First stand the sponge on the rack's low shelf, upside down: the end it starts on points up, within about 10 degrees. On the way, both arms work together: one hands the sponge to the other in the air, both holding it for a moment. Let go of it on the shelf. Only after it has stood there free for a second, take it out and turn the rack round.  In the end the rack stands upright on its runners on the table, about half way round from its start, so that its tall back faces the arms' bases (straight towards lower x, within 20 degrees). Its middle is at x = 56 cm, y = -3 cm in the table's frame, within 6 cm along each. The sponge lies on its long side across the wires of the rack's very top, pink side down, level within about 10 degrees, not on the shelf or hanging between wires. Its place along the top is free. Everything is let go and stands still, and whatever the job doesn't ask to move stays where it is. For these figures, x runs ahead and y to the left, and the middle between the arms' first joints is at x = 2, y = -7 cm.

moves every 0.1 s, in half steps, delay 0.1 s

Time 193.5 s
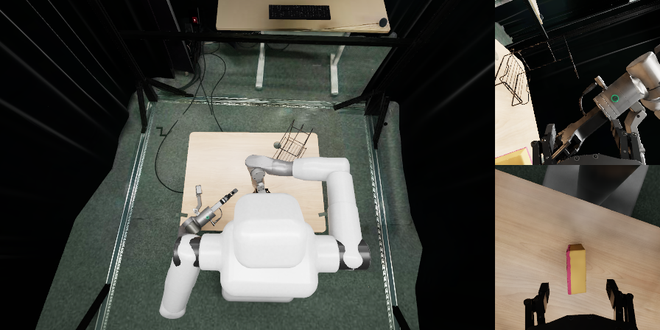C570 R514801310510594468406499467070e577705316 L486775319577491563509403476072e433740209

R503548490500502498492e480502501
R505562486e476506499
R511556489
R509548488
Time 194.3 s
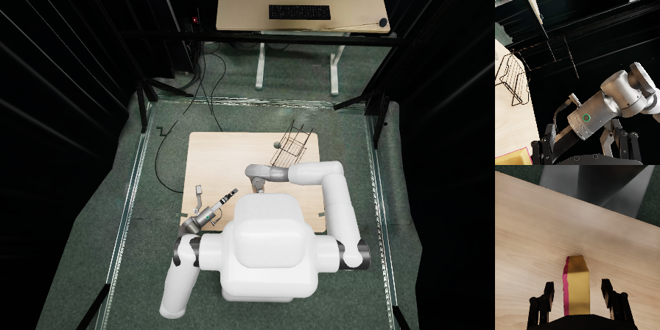C570 R515816306511594467405499468055e573710315 L486775319577491563509403476072e433740209

R502502500500502500472
R500502500500500500490e496492504
R502500500500500500492e496492504
R502500504502500500492
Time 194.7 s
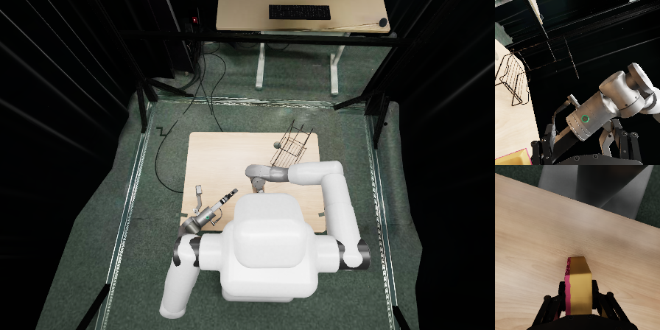C570 R515816305510594467405499468028e573710315 L486775319577491563509403476072e433740209

R502500502500500500492
R500490500500500502490
R498480500500502504490
R498462504503504512490
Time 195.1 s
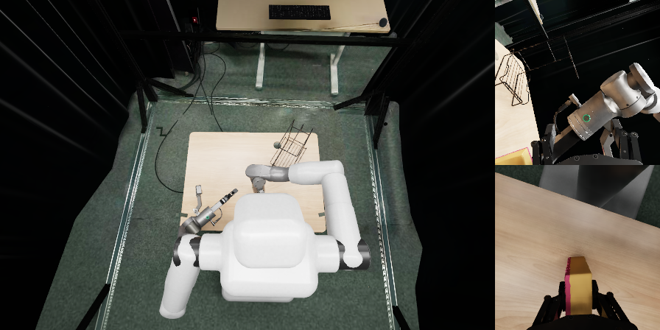C570 R516815306510594467405499468028e575709315 L486775319577491563509403476072e433740209

R498450506505506520490
R503450510505508526490
R503454512506508532490
R503464516506510534490
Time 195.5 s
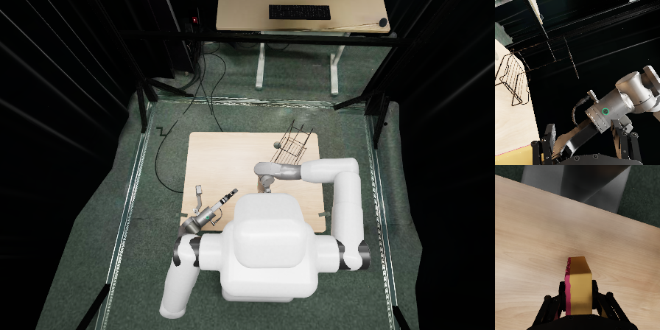C570 R515806307493595470405485472028e587704315 L486775319577491563509403476072e433740209

R503470516506510536490
R505474516506510538490
R507474512506512538490
R505474512506512538490
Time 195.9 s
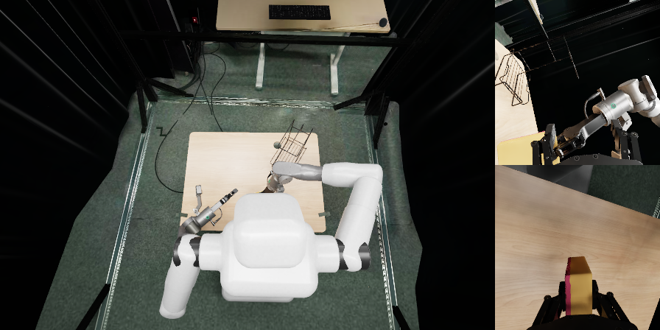C570 R515800311466591476411461477028e605702308 L486775319577491563509403476072e433740209

R505476512506510538490
R507476512504510536490
R507476512504512536490
R505476514506512538490e547514444
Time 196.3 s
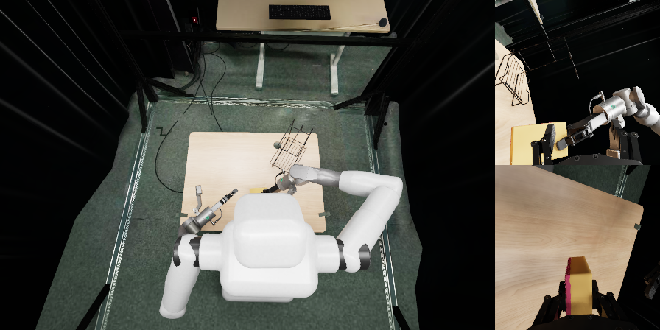C570 R516795315441579484423439481028e618703298 L486775319577491563509403476072e433740209

R505476512504512538490e539516446
R505476512504512538490
R507478518506512536490
R509480516506512536490
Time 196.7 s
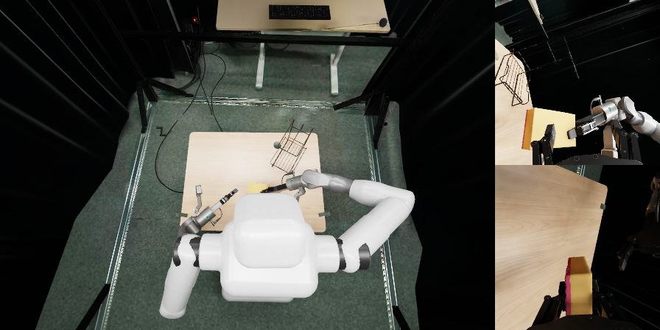C570 R516789318420559493442420483028e626705288 L486775319577491563509403476072e433740209

R509480516506512536490
R509480516504510536490
R507480516504510536490
R507480518506512536490 L508500502500502500487
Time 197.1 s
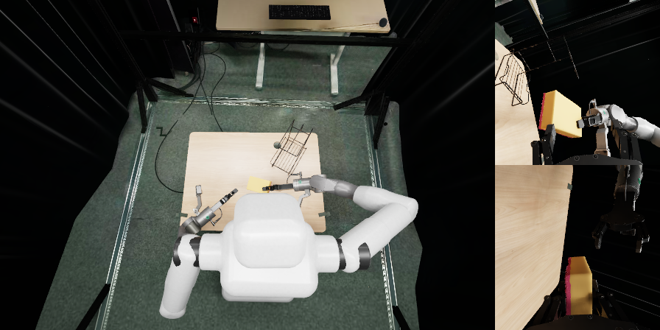C570 R517783322406535502465408483028e628708283 L486775319577491563509403476072e433740209

R505480514506510536490 L516500505500502500487
R505482514506510536490 L529498511500500502491
R505484512506510532490 L537496512
R502490506503506520490 L528492509
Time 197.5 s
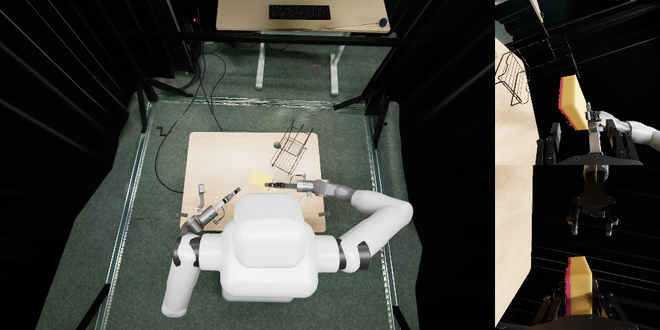C570 R519778325401509511489403480028e626714281 L490775321577492563509403477059e435741210

R500492506501504516490 L522494507
R500488508503504516490e490524493 L522496509
R500492506503504512490e492522492 L520496509
R500494504501502510490 L516496507
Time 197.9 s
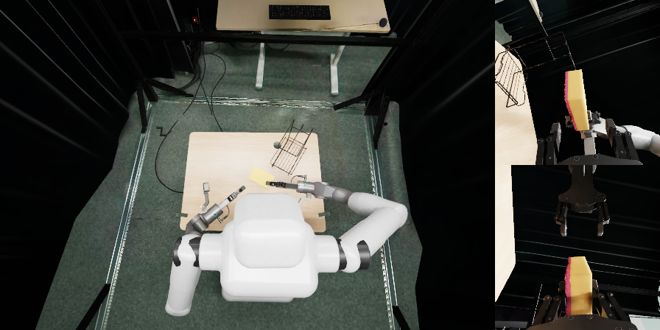C570 R519776327401497514499402478028e624718280 L495774322577492563509403476059e437742210

R500494502501502510490 L514498505
R500494502500502508490 L510498503
R498494502502502506490 L510498503
R498492504502502508490 L510496503
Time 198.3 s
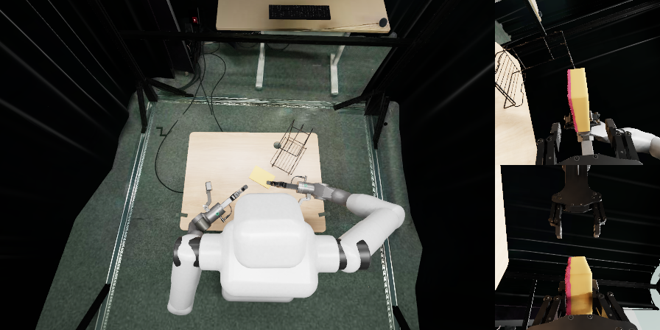C570 R520775327402492516504403477028e623720280 L497774323577492563509403476059e439743211

R500492504501502510490 L512496505
L508498504
hold
hold
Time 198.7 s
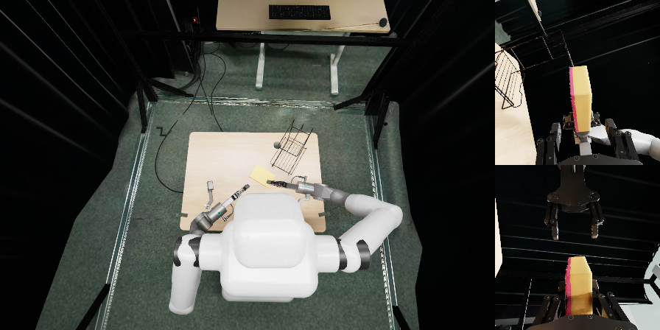C570 R520775328402488517508403477029e622722280 L499774324577491563509403476059e439744211

hold
hold
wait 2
L508498508
L517496517498502500500
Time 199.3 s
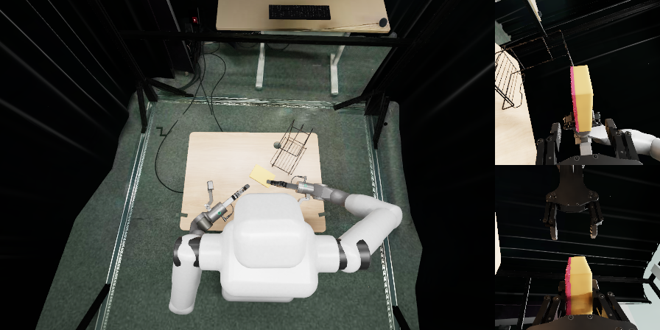C570 R520774328402487517509403477029e621722280 L499774324577492563509403476059e440744211

L530490531
L540488540500502502500
L540488536
L534488530
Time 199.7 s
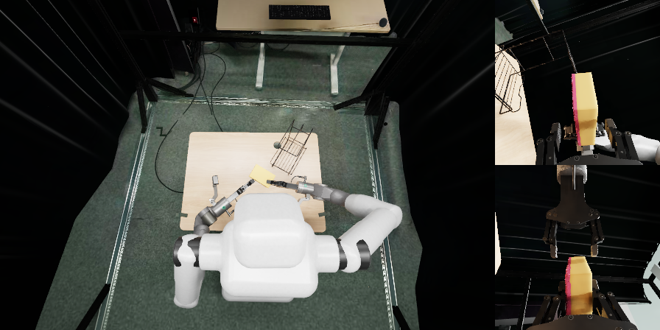C570 R520774328402487517509403477029e621722280 L505773330578494562510403477059e443747215

L523494521
L515498511
L506502504498500500460
L502502502498500500460e490500504
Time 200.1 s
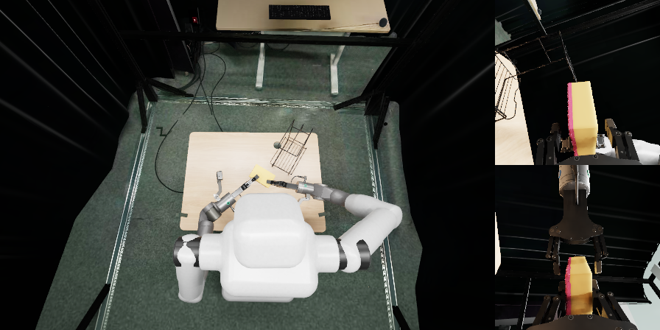C570 R520774328402487517509403477029e621722280 L510771334578493562510403477053e445749218

L500500500500500498473e488500505
L500502498500502500491
L500502498500502500492
L500502498500500500492
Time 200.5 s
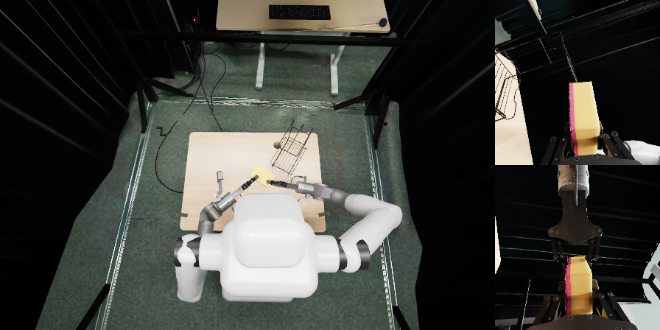C570 R520774328402487517509403477029e621722280 L510771334578493562510403477028e444749219

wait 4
R500502500500500500523
R502502500500500500523
R514502497500500500517
R526502493
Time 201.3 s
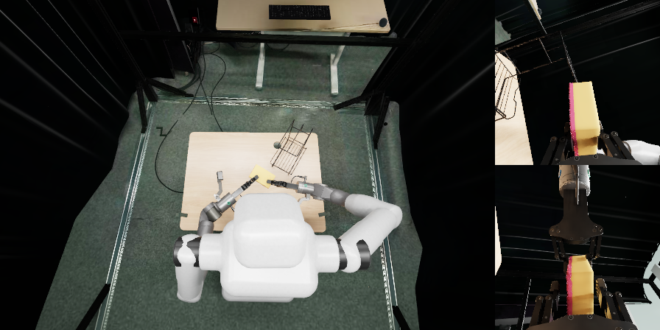C570 R520774328402487517509403476048e622721280 L510772334578493562510403477028e444749219

R552502491498500496500e523490473
R568498491498500494500e532480466
R554494497 Le488500505
R546482500494502492500 L500500502502502502490e484500509
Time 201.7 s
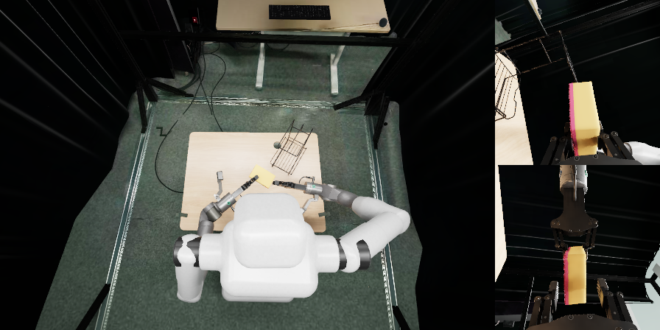C570 R530774327402490517506403477050e626718275 L510772334578493563510403477028e444749219

R554470501489502487500 L502502504504504506490
R558464507493504486500 L502500506506502506490
R551456511491504482500 L502504508510504509490
R549448516487504479500 L504506510515508513490
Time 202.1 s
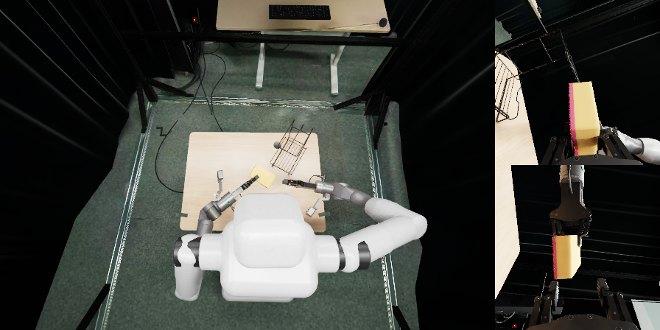C570 R541770327402501519496401485050e633708270 L510772334579494561513404474028e442750221

R545444520489504481500 L503504512515508511490
R543450526489504479500 L503508516517508515490
R544452532485504475500 L505512518523510521490
R533460528491502482500 L505506514519508515490
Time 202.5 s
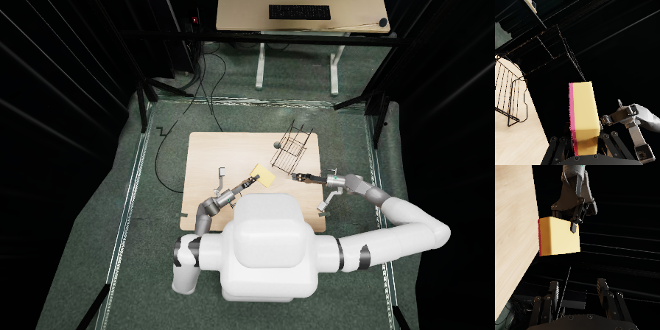C570 R550761331404520521479402497050e639696263 L511775336583496555521410462028e438751226

R532464532491502480500 L505506514517508515490
R538470542483504473500 L507512516523510521490
R526468535493504484500 L503504514517508515490
R524472531495502484500 L503506514517508515490
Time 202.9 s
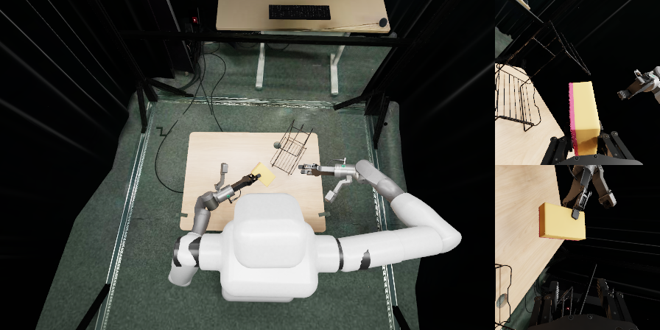C570 R557756338409537520463407507050e640690261 L512777339587500550529420448028e434752233

R534478532487504477500 L505512516523512523490
R528470537493504482500 L505512522527512525490
R519478523496502490500 L505510522527512525490
R509490512 L507512520527514525490
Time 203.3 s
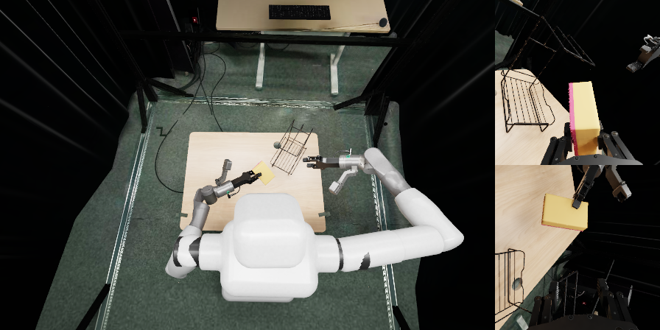C570 R563752343416550519452414515050e640688261 L513780342590507543537435434028e431752240

R500494506 L507512522527514525490
L507514526527512525490
L507516528527512525490
L510524536527514525490
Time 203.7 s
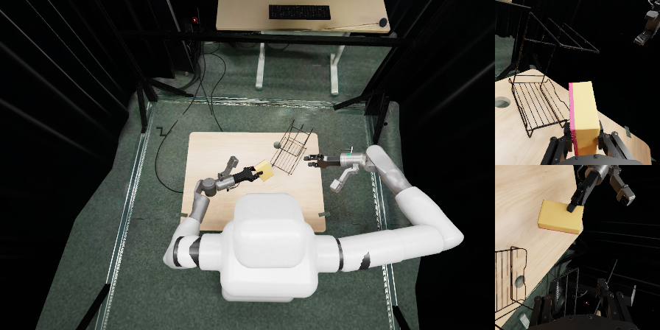C570 R564751344416552518451414516050e640688262 L515784346592516537540457419029e428752249

L514530543527514525490
L514532547525512523490
L516526541523510517490
L514520535517508513490
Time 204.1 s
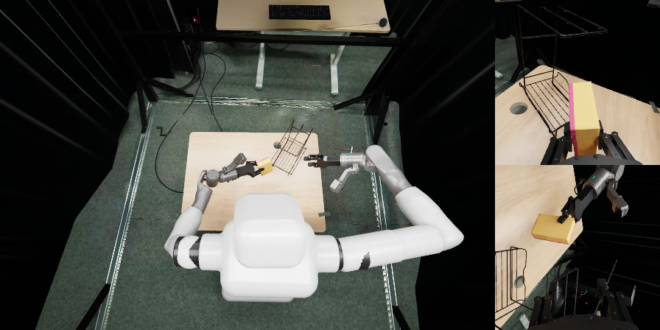C570 R564751344416551518451414516050e640688262 L518791354591526532538480410029e429751260

L512518529513506511490
L507512526512506509490
L505510520510504507490
L505508516508504506490
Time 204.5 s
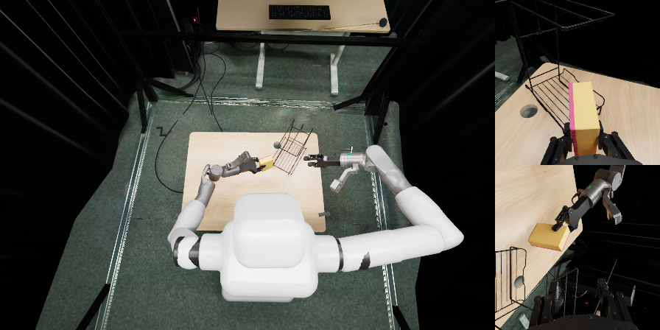C570 R563751344416551518451414516050e640688262 L520795360590531531535491407029e431751267

L505506514506504506490
L505504512504502504490
L504502510506502504490
L503504510506502504490
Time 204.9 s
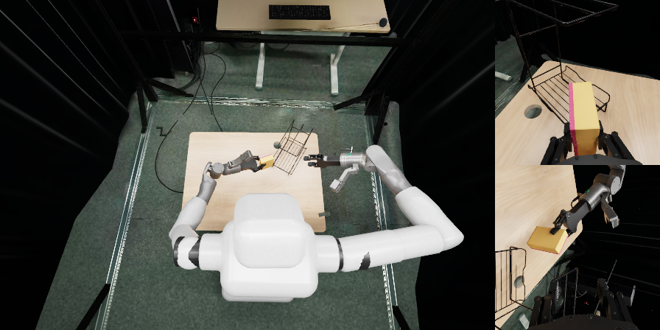C570 R563751344416551518451414516050e640688262 L520797362589533530533496406029e432751270

L503504512506502504490
L503502510
L502498506
hold
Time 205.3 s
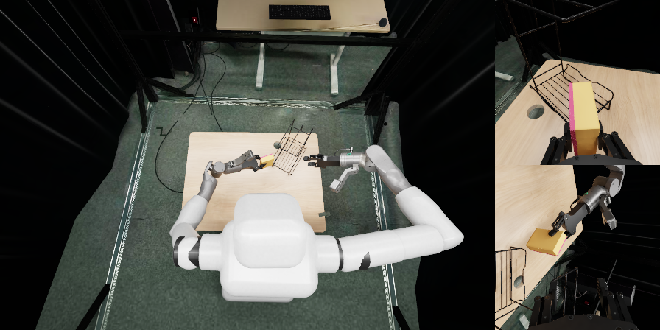C570 R563751344416551518451414516050e640688262 L521798363589535530532499405029e433750271

hold
hold
hold
hold
hold
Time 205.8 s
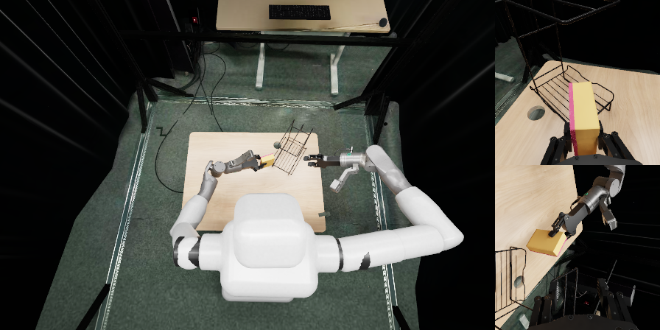C570 R563751344416551518451414516050e640688262 L521797364589534530532500405029e434750272

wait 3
L512502503
L526504509
L553502515
L567504521
L561502517
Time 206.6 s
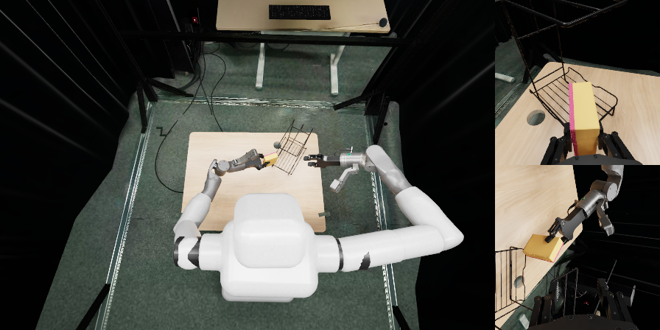C570 R563751344416551518451414516050e640688262 L528799366589535531533500406029e438751275

L559506517
L559510519500502502490
L559508517
L539516514
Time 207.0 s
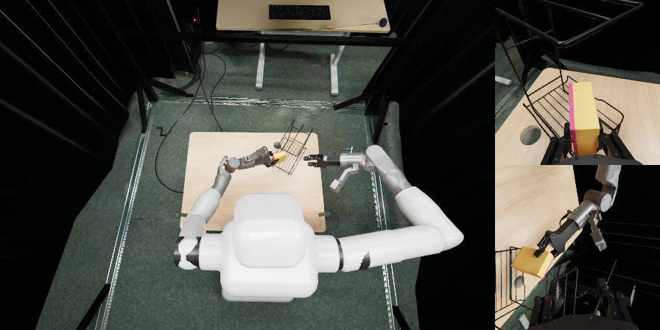C570 R563751344416551518451414516050e640688262 L539800370589535530532500405029e447750281

L526524507
L518526503
L514518503
L508514502
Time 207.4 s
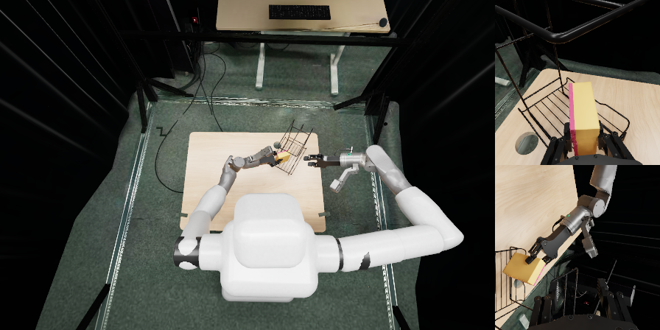C570 R563751344416551518451414516050e640688262 L544805372589535530532500405029e452749285

L506514500
L504514498
L504512498
L504512498e499492512
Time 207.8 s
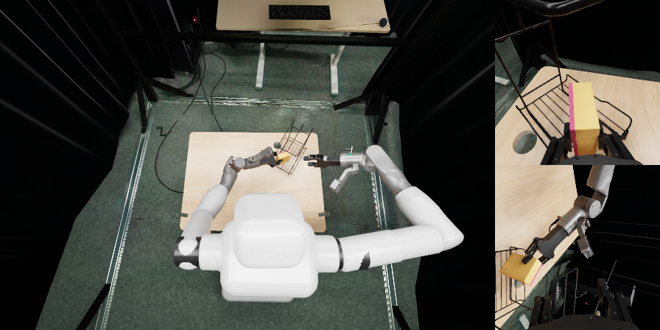C570 R563751344416551518451414516050e640688262 L544808372589535530532500405029e454748286

L504506500e497494512
L500510498
L500508500
L502506498
